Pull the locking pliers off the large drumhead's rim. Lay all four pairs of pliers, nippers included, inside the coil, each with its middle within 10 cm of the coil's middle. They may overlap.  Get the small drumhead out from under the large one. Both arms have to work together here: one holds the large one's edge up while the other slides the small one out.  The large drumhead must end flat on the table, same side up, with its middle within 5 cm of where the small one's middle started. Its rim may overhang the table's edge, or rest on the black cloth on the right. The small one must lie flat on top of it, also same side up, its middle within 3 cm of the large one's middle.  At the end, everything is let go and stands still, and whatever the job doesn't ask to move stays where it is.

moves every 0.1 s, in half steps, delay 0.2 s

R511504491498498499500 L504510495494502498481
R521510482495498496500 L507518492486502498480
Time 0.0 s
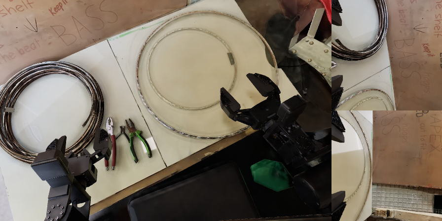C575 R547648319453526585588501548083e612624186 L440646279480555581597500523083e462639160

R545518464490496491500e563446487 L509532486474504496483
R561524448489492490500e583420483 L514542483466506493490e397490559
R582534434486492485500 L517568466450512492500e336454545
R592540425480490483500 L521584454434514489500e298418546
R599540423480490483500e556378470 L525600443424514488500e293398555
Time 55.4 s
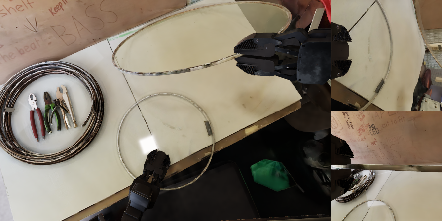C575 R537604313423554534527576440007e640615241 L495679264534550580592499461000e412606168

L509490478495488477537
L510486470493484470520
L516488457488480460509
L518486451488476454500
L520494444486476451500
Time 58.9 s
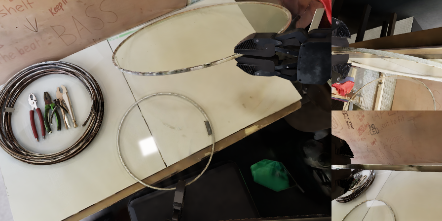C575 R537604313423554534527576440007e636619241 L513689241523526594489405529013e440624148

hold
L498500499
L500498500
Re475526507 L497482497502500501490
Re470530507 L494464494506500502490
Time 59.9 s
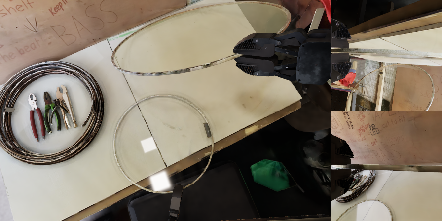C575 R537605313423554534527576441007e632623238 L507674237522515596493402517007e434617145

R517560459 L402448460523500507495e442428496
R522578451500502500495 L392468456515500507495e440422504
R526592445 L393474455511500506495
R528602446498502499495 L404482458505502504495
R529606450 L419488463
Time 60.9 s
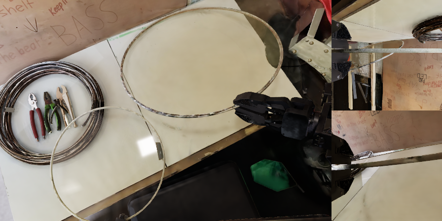C575 R545642293422549539524581446009e623620192 L468662220521501598500400501007e413591150

R513620466494500498492 L501494503
R511614474e502498501 L501494503
R509610480498500499491e509500511 L501494503
R502598486 L502494501
R498586493
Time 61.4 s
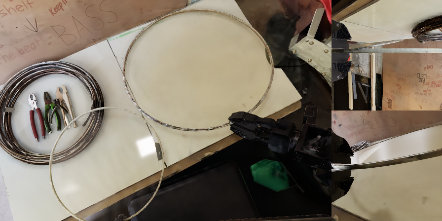C575 R548665288421548539523582447011e625616189 L468662220521501598500400501007e412590150

R492560504498500499490
R493548508e507512523
R494532506e512504521
R494526500499500497490
R492520498
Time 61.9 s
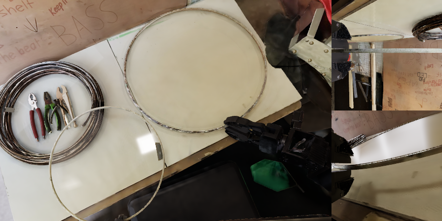C575 R549680289421547540523582448013e626619193 L468662220521500598500400500007e412590150

R495514496
R495510496
R495510496
R495510496
R495510496
R496506499
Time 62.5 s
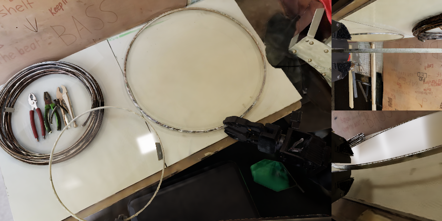C575 R548681289421547540523582448013e627619194 L468661220521500598500400500007e412590150

R498504499
hold
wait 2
R501502498500500500518 L506500513
R501502498500500500518 L513500525500504500495
R500498500500500500514 L529500552498508499495
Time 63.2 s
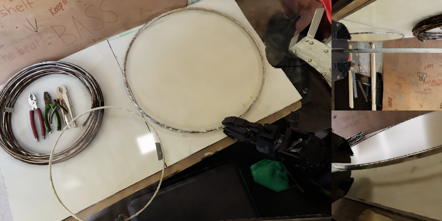C575 R548682289422548540523582448014e626619194 L468662220522501598500400501007e412591150

R501498498500498500506 L542500572498510499495
R505500491e513488500 L553494595499512497495
R507502485 L560496608499514497495
R512498475 L562492613501514498495
R519494466 L562494613500514500495
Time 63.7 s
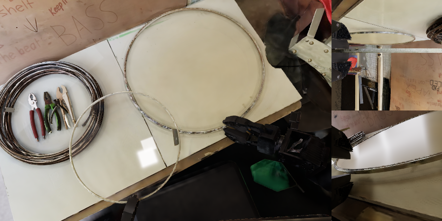C575 R548682288421548539524582448028e627618194 L479663236530505595500400505007e413595151

R538476462 L562492613498514499495
R549460459 L562492615498514499495
R557452462e529428468 L562494615501514498495
R557448466e530424472 L560500614501514498495e542580539
R544460474 L560506614498516499495e547580549
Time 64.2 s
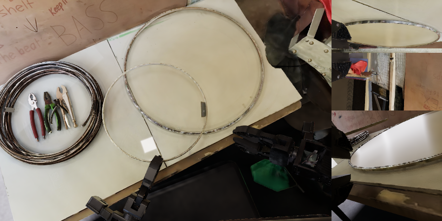C575 R558676277421548539523582447029e631608187 L497664265544509589500400510007e420611158

R529472482 L559506616498514499495
R513482494 L557508615498514499495
R504490499 L558510612496514499495
R499494502 L553518597485512501495
R499494502 L549524583476508503495
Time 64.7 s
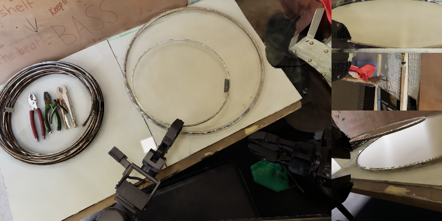C575 R564671273422549539524581447029e634598183 L513668293556513582501401515007e430628173

R499494504 L535528560466506502495e536528558
R499494504 L527540540454504504494
R499496502 L512538523458500505492
L504528514463498505490
L501524504472500503489
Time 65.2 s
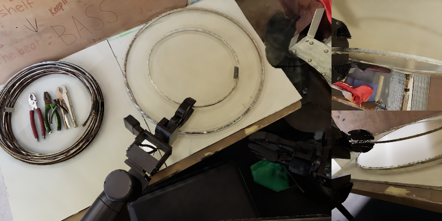C575 R564670273421548539524582447029e634598183 L522676306559539571505411544013e438635188

Re508492502 L501512504483500501487
Re508492502 L499510502491500501487
L498508499496500501486
L499508497
L499508497
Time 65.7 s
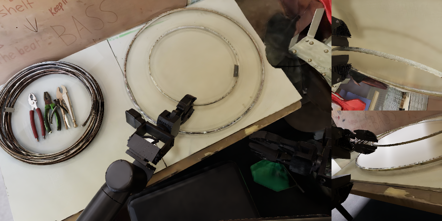C575 R565670273421548539524582448029e635598184 L522678307558549565506417556015e439636192

L499508497
L499506497
L501504498
hold
hold
hold
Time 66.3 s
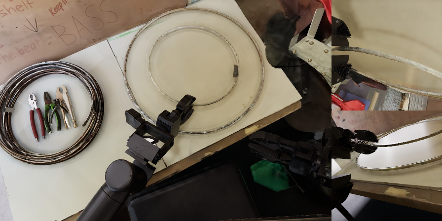C575 R564670273421548539524582448029e635597184 L521679307558549565507418557015e439636192

hold
L500500500500500500516
L500500500500500500516
L500498500500500500514
L500494500502500501507
L501496492
L499498483
L497494472
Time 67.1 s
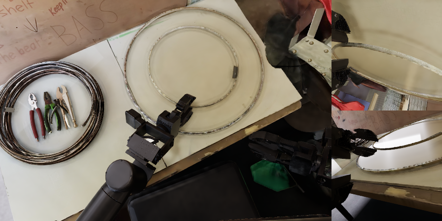C575 R564670273421548539524582448029e635597184 L521680306558550564507418557030e439636191

L495488465
L493468451
L491448444
L493434445
L492430447
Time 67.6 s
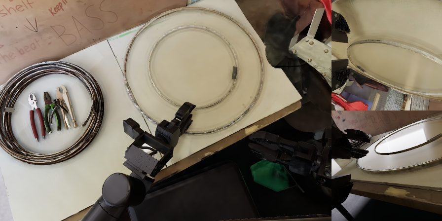C575 R564670273421548539524582448029e635597184 L520674296558550564507418557030e435634184

L494444460e490488459
L496460473e497494470
L495480488
L496492499
L496500501
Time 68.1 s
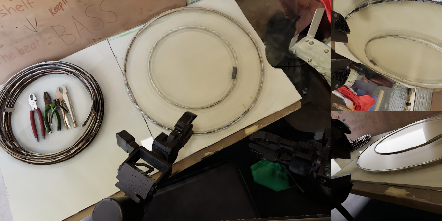C575 R564670273421548539524582448029e635597184 L520662287558550564507418557030e432631176

hold
hold
hold
hold
hold
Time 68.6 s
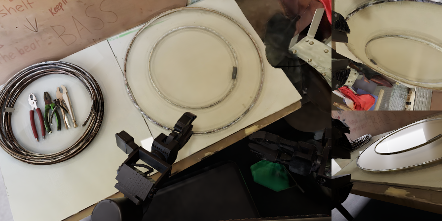C575 R564670273421548539524582448029e635597184 L519662287558550564507418557030e432631175

hold
hold
hold
hold
hold
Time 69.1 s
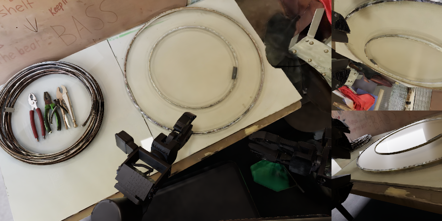C575 R564670273421548539524582448029e635597184 L519662287558550565507418557030e432631175

hold
hold
hold
hold
hold
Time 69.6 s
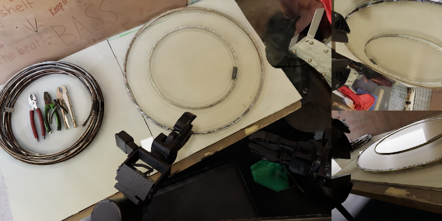C575 R564670273421548539524582448029e635597184 L519662287558550565507418557030e432631175

done
